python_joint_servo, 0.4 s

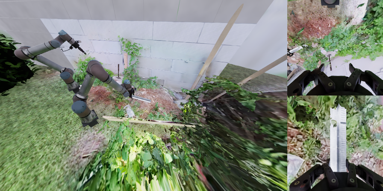R joints 82 -48 108 -160 -93 61, 633 -354 24, 16 -8 -98, 92 37 12, 57. L joints 71 -125 113 -103 -82 -15, 379 428 540, 47 -2 -88, 2 100 -1, 88. Camera 137 -1172 998, 47 52 -71, 74 -67 0
right.servo_j([1.424, -0.830, 1.887, -2.798, -1.619, 1.057])
right.gripper.move(0.057)
left.servo_j([1.239, -2.188, 1.965, -1.806, -1.436, -0.270])
left.gripper.move(0.088)

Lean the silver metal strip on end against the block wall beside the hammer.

right.servo_j([1.423, -0.991, 1.885, -2.637, -1.618, 1.057])
right.gripper.move(0.018)
